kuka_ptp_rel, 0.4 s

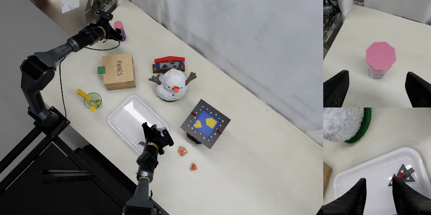R joints 38 89 -32 49 -5 11, 291 -101 103, 57 35 -75, -22 -81 -54, 31. L joints 3 112 -78 19 23 -30, 508 374 146, 61 20 -77, 31 -95 0, 70. Camera 170 -243 1273, 18 16 -97, 67 -74 0

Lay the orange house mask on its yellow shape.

R: PTP_REL {A1 0.29, A2 0.11, A3 5.49, A4 1.04, A5 -10.90, A6 -3.26}
R: GRIP(30.3)
L: GRIP(70.2)
